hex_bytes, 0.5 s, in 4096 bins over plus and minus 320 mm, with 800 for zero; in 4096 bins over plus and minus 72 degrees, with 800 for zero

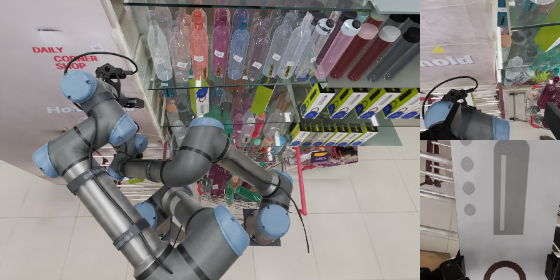R -417 1131 445, 2 100 -9, 97 0 25, 73. L -299 659 486, 1 88 48, 100 1 -4, 88. Camera 1081, 1 89 46, 100 -1 0

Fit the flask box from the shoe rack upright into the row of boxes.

6F6B716E08616CB8B46F0800800800800800800000
